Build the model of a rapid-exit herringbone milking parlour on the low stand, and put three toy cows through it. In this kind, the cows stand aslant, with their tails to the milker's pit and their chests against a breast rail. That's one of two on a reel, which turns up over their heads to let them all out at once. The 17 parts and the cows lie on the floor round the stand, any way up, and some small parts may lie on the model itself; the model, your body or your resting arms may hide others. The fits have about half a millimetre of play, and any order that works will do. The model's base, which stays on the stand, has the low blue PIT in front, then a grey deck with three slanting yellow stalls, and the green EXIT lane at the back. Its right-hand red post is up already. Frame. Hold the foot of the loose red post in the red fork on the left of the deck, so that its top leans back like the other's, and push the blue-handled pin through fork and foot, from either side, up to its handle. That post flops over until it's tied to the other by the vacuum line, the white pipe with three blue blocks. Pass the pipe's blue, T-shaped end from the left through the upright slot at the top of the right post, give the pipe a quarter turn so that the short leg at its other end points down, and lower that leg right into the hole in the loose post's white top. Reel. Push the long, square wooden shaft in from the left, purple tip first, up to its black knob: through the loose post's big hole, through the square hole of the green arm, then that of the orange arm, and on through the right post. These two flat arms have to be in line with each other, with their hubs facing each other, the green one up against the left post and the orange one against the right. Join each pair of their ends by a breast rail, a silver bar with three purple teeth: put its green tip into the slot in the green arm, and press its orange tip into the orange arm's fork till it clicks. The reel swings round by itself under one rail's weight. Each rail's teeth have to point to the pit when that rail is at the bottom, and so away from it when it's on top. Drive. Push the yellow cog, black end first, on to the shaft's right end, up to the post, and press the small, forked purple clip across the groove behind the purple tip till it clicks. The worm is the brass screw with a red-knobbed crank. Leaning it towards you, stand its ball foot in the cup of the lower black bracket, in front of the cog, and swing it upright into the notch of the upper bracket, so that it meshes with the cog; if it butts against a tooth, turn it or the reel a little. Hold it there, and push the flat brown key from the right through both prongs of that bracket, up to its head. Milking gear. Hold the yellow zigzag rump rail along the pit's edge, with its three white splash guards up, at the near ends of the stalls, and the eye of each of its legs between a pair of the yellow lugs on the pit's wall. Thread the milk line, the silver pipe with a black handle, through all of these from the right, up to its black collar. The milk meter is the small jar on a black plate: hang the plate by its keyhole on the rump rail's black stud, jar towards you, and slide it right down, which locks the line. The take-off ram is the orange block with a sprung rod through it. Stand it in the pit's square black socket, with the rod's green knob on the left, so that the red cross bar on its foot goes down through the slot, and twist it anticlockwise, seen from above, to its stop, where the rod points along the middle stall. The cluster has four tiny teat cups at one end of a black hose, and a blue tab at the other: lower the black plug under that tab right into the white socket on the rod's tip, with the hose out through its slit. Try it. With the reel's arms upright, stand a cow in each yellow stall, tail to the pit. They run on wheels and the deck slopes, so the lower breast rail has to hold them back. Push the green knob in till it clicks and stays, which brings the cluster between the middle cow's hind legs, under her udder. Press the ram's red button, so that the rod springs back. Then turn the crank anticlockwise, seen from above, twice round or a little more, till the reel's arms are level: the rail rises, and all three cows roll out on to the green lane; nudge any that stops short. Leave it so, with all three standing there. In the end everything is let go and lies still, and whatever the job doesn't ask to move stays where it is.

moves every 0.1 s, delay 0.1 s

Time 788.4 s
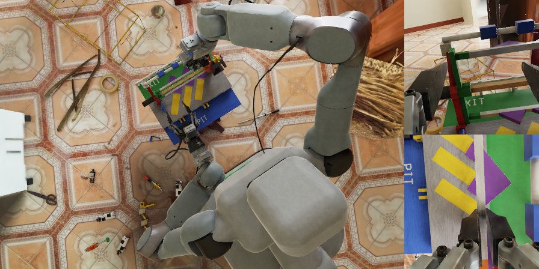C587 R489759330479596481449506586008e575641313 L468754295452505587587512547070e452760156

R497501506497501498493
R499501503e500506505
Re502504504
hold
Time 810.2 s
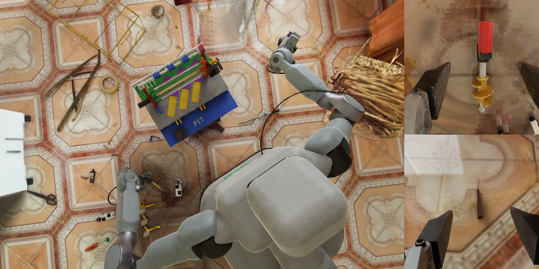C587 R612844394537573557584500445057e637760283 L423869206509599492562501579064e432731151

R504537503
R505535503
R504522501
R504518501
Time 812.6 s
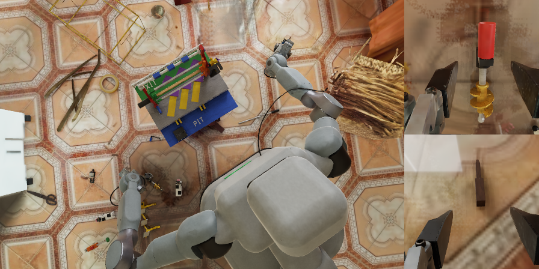C587 R614872397538573557583500445057e622767286 L424875206509599492561501579050e432733153

L502508500
L503507501499500500500
L502507501
L503507502e495500510
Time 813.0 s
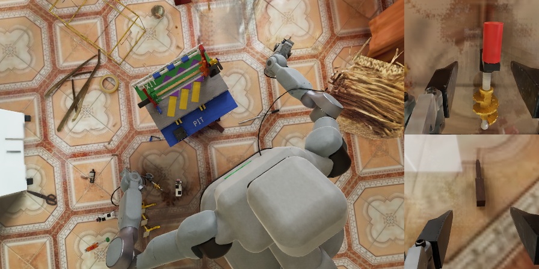C587 R614872397538573557583500445057e622767286 L424878205509599491561502579050e432734155

L502508501e494498511
L500504500
hold
L502501502
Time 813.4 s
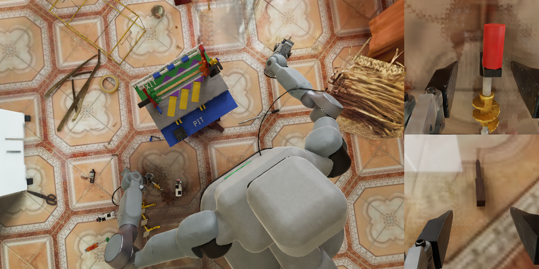C587 R614872397538573557583500445057e622767286 L425880205509599491561502579050e430734157

L502501502
L502501502
L501501502
hold
hold
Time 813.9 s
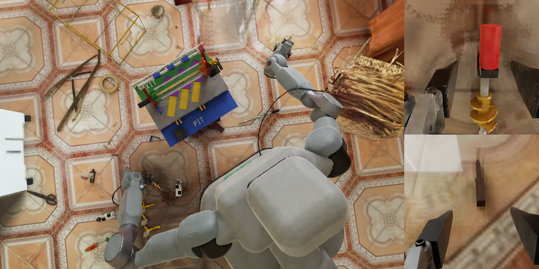C587 R614872397538573557583500445057e622767286 L425880205509599491561502579050e430734157

hold
L500500500500500499460
L500500500500500499460
L499500498500500500461
L500500498500501500479
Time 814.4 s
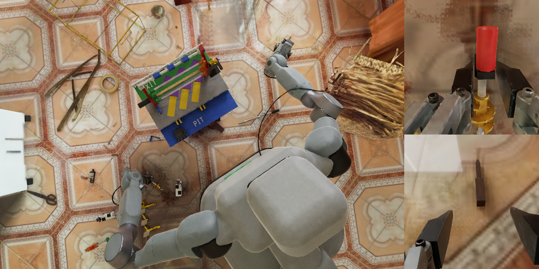C587 R614872397538573557583500445057e622767286 L425880206510599491561501579018e430734158

L501500498500500500486
L500500498500500500486
L501500499500500500486
hold
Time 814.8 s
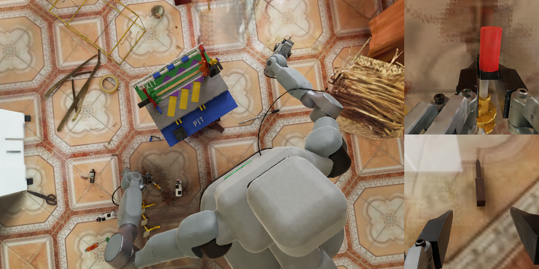C587 R614872397538573557583500445057e621767287 L425880205509599491561501579015e430734157

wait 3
R503505505499500500487
R506510508498500501487
R507508506498500500491
R507507504498500500500
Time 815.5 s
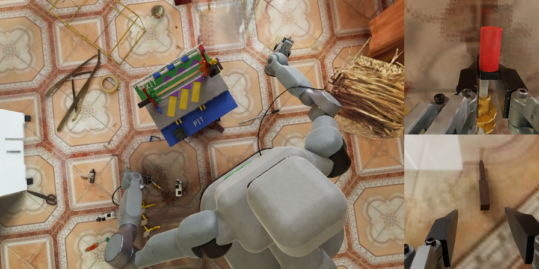C587 R615874399537574556584500445046e619767289 L425880205509599491561501579015e430734157

R504508504
R505507504499500501500
R504507503
R503504502
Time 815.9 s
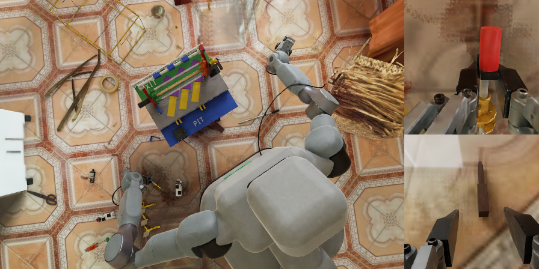C587 R617876401536575555584500446045e617767291 L425880205509599491561501579015e430734157

R502504502
R503505503
R504506503
R503504501
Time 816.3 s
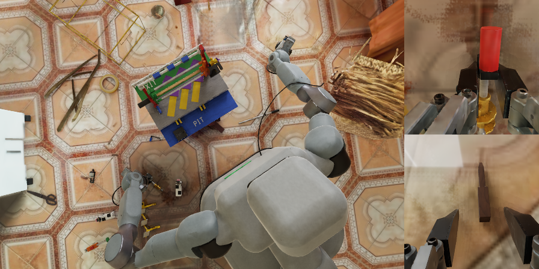C587 R618878403536575555584500446045e614766292 L425880205509599491561501579015e430734157

R502502499
hold
hold
hold
R500500500499500500460
